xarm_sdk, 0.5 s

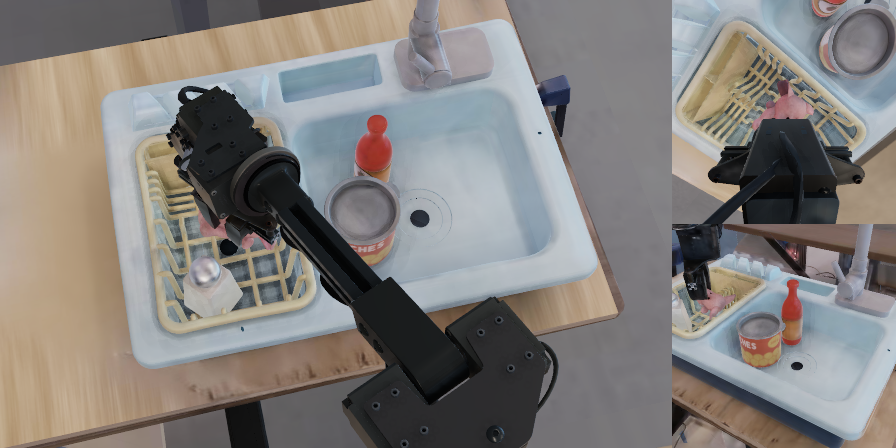R 282 135 112, 2 0 -100, -74 -67 -2, 15. Camera -78 109 845, 42 -7 -90, -17 -99 0
arm.set_servo_cartesian([282.4, 135.0, 111.9, -179.1, -0.5, -47.6])
arm.set_gripper_position(261)

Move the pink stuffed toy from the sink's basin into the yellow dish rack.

arm.set_servo_cartesian([280.4, 136.6, 86.9, -179.8, -0.3, -47.7])
arm.set_gripper_position(640)
